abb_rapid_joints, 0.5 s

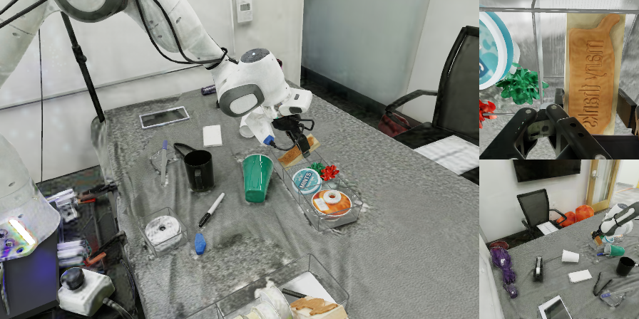R joints 3 47 -7 -100 20 171 -12, 754 -64 73, 41 -4 -91, 14 99 2, 51. Camera 256 -734 628, 32 75 -58, 90 -44 -6
MoveAbsJ [3.0,46.9,-6.7,-100.0,19.9,171.2,-11.9], vmax, fine, tool0;
g_MoveTo 51.4;

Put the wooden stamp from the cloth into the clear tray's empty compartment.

MoveAbsJ [2.8,48.5,-6.5,-98.3,19.9,171.7,-11.9], vmax, fine, tool0;
g_MoveTo 11.3;
